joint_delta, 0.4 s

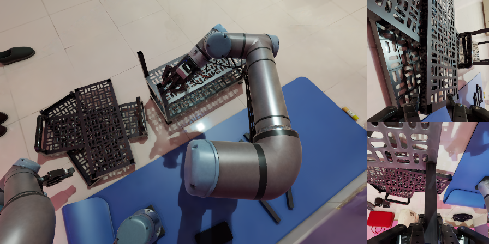R joints 55 -100 106 -56 -46 -143, 402 -119 349, 1 84 -55, -100 -2 -5, 22. L joints 122 -73 112 -96 -135 232, 369 403 123, 3 -81 -59, -9 -59 80, 48. Camera -2 24 1003, 34 -20 -92, -51 -86 0

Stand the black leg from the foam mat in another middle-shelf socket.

R498512495510501496479 L500500500500500500501
